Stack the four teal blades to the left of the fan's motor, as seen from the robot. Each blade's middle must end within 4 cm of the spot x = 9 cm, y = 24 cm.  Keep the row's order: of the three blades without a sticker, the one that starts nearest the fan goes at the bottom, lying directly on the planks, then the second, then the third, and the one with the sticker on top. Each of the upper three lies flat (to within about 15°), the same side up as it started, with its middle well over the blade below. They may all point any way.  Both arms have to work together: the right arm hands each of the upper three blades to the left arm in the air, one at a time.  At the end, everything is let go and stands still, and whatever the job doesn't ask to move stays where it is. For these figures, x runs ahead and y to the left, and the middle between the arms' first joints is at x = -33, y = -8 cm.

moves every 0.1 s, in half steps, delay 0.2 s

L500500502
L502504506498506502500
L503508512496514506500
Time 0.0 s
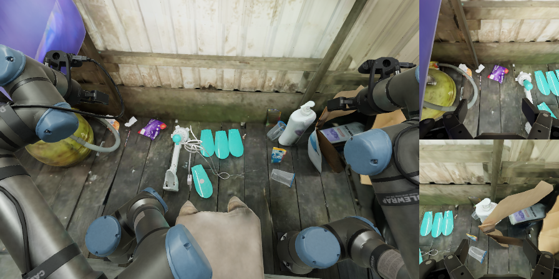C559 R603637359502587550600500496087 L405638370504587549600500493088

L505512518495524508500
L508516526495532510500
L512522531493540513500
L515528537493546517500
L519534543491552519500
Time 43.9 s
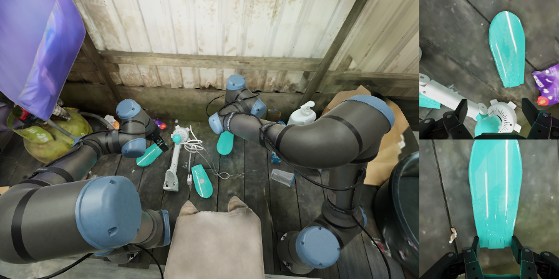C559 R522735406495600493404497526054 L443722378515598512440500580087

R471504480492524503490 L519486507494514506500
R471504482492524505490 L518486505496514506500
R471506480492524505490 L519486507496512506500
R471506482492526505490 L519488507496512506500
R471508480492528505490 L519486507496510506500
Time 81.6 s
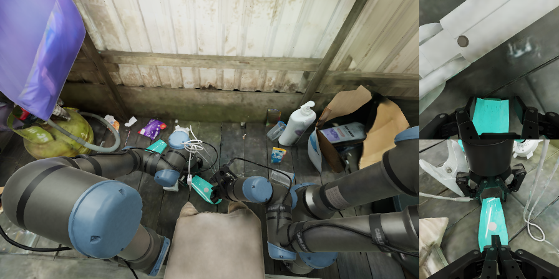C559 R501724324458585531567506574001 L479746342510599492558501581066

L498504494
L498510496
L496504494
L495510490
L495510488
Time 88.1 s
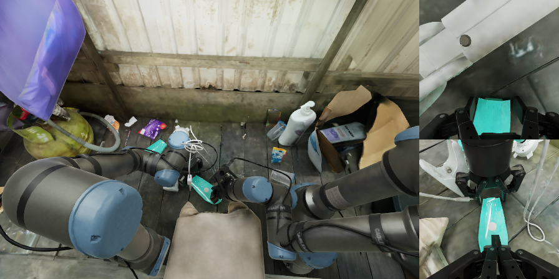C559 R501724324458585531567506574001 L479746341510599491558502581066

L498506496
L498506496
L498506494
L498508498
L498506496
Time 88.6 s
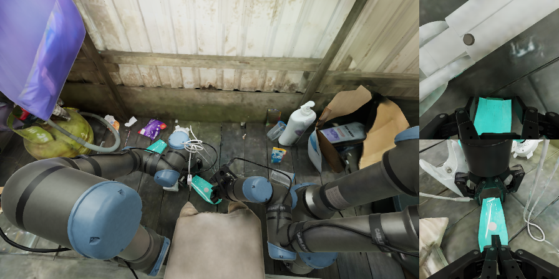C559 R501724324458585531567506574001 L479746341509599490558502581066

L498510498
L498504494
L498508496
L498508496
L498506494
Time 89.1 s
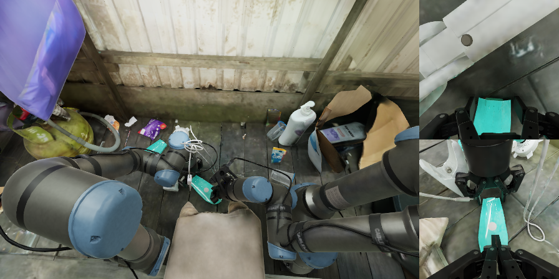C559 R501724324458585531567506574001 L479746341510599491558502581066

L498506498
L498504494
L498508496
L498506496
L498508498
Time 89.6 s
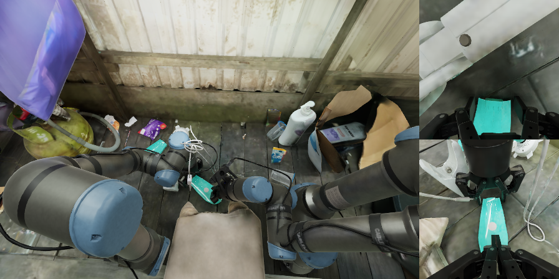C559 R501724324458585531567506574001 L479746341509599490558502581066

L498506494
L498508498
L498504494
L498508494
L498508496
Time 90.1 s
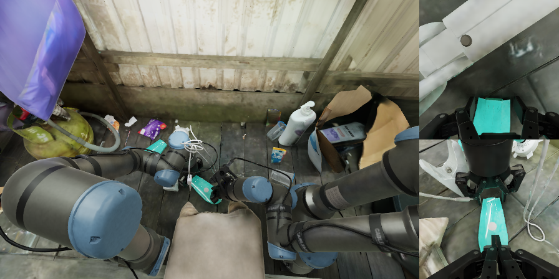C559 R501724324458585531567506574001 L479746341510599491558502581066

L498504494
L498510496
L498508496
L498504494
L498506494498500500480
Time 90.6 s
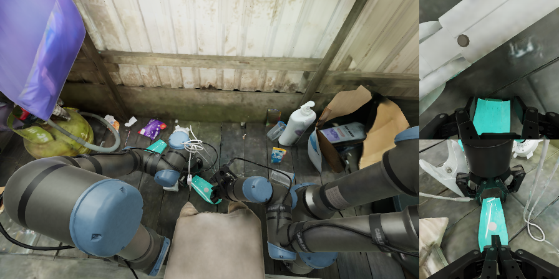C559 R501724324458585531567506574001 L479746341510599491558502581066

L498508496498500500480
L500500500500500500481
L500500500500500500492
L500500500500500500492
L500498498500500500492
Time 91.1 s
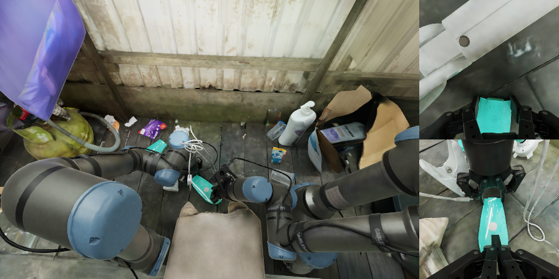C559 R501724324458585531567506574001 L479746342510599491558502581054

L500496500
hold
hold
hold
L500500500500500500514
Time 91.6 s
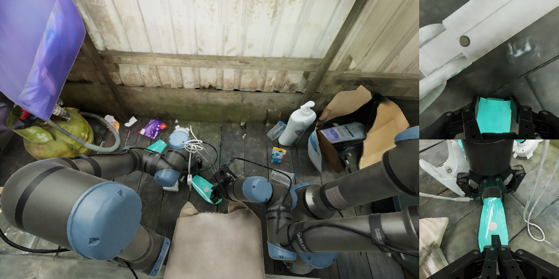C559 R501724324458585531567506574001 L479745342510599491558501581054

L500500500500500500507
L500500500500500500507
hold
hold
hold
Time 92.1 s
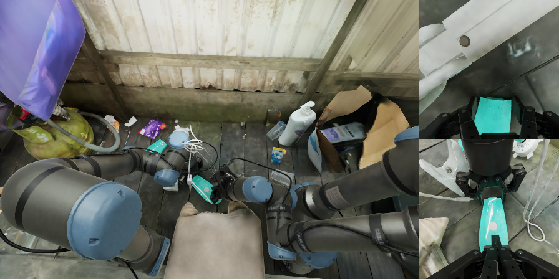C559 R501724324458585531567506574001 L479745342510599491558501581061

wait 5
L500500498502504502500
L502502498504508504500
L502502498506512504500
L502504500504512504500
L500504498502508502500
L502504500
hold
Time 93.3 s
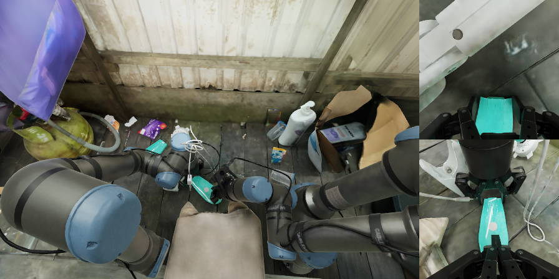C559 R501724324458585531567506574001 L479746341507600493564501577061

hold
L500500502500498500485
L500500502500498500485
L500502500500500500486
L500500498500500500492
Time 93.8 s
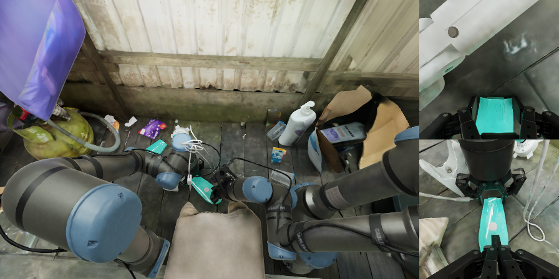C559 R501724324458585531567506574001 L480746341507600494564500577058

L500502500500500500492
L500500500500500500492
L500500500
hold
hold
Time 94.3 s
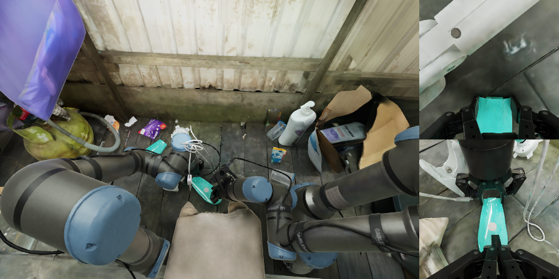C559 R501724324458585531567506574001 L480745341507600494564500577054

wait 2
L502496502
L504490506502500498490
L511484511506502494490
L513482515509504491490
L515486517509508491490
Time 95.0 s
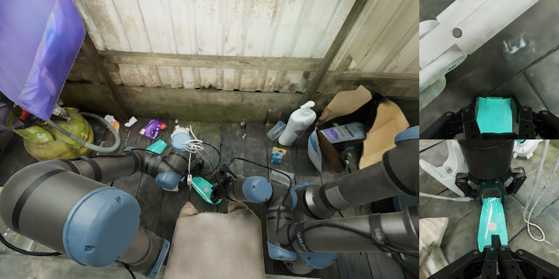C559 R501724324458585531567506574001 L480744342507600495564499577054

L515486517509510491490
L511492511506506494490
L505494508
hold
hold
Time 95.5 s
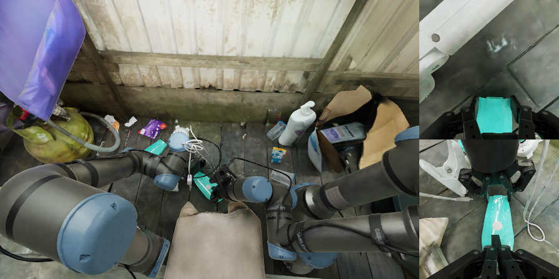C559 R501724324458585531567506574001 L483742344513599500568491573054

hold
R508500505500496498540 L507496510506510496490
R515500511498492496540 L513494519509522491490
R521500517498488496540 L518492527509532487490
R517498517498488496540 L516496527507534487490
R519500515498488496540 L516496529505536490490
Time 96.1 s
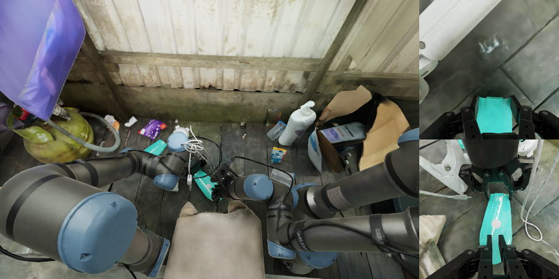C559 R503725326459587529564505577027 L484741347518598503575485565054

R519500515498488496526 L514498529505538490490
R519502515498488498514 L514498531503538490490
R519500517498488498500 L510500529501538490490
R517500515498488496500 L510500529497536490490
R519500515498488496500 L508500530495536492490
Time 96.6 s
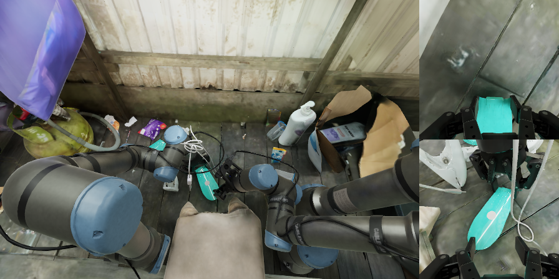C559 R507725329458588524557505582067 L487740353526597500587477543054

R519500515498488496500 L508500531495532492490
R519500517498488496500 L508502530495530492490
R519500517498488496500 L508502530491526493490
R519502515500488496500 L508502530490524495490
R519500515500488496500 L508502531490520495490
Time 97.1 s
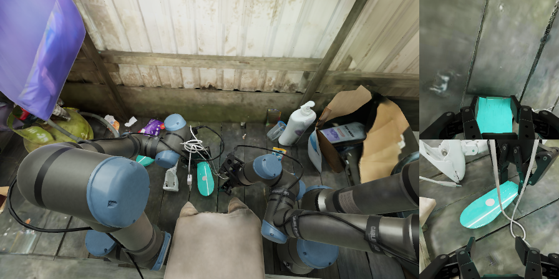C559 R511725332459589518549505587067 L489740359531595490594472520054

R519500515500488496500 L508502530490516495490
R519500517498488496500 L508504530490514497490
R519500517498488496500 L510504529490512499490
R519500517498488496500 L510504529490512499490
R519500515500488496500 L510504527488510499490
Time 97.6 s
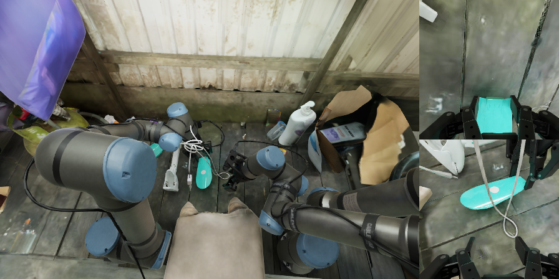C559 R516725336460591514541504591067 L491740366532592478595469509054

R519500515500488496500 L512504527490510499490
R519500515500486494500 L512504527490508501490
R519500517498486494500 L514504527492508503490
R519500517498488496500 L514502527492508503490
R519500517500488496500 L514504527496510504490
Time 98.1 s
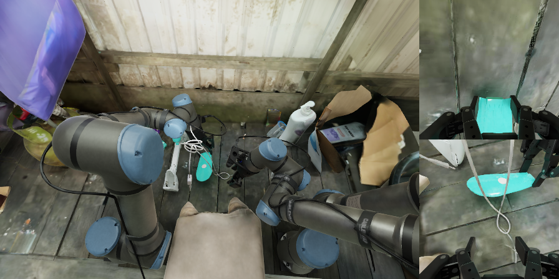C559 R520725339463592509532504595067 L494741373530590468595469504054

R519500515500488496500 L516502527498512506490
R519500515500488496500 L518502525503514508490
R519500517500488496500 L520500523505514510490
R519500517500488496500 L520500521507514510490
R519500517500486496500 L522500521509516511490
